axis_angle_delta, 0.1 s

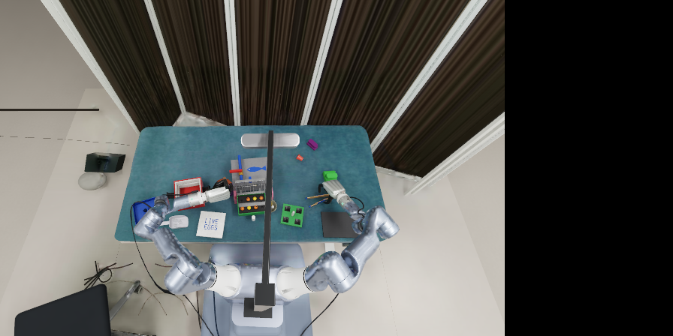R 433 -330 42, -17 53 -83, 95 30 0, 54, tips -25 90 117, -39 133 135, -34 78 77, -48 82 64, -65 81 58. L 456 163 174, 92 -17 -36, -18 -98 1, 12, tips -6 103 108, 12 112 144, 13 81 72, 32 79 72, 49 80 66. Camera -114 24 1347, 48 1 -88, 2 -100 0

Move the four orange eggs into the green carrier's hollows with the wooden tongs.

right position: 0.0 0.0 0.0; rotation: 0.11 0.56 -0.82 0.1; gripper: 6.0; thumb: 0.0 0.0 0.0; index: 0.0 0.0 0.0
left position: 0.0 -0.2 -2.1; rotation: -0.24 0.89 -0.39 0.3; gripper: 0.0; thumb: 0.0 0.0 0.0; index: 0.0 0.0 0.0; little: 0.0 0.0 0.0
